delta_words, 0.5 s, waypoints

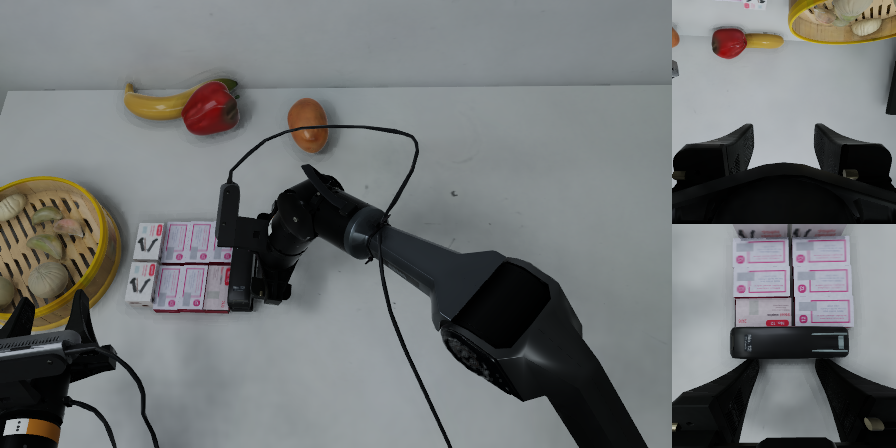R -135 813 315, -39 92 0, 3 1 100, 70. L -327 616 197, -13 24 96, -99 0 -13, 52. Camera 830, -3 90 43, 100 3 0

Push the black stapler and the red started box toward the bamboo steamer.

R right 21 up 77 near 2 ccw 1 tipleft 7 open 1 L right 0 open 1
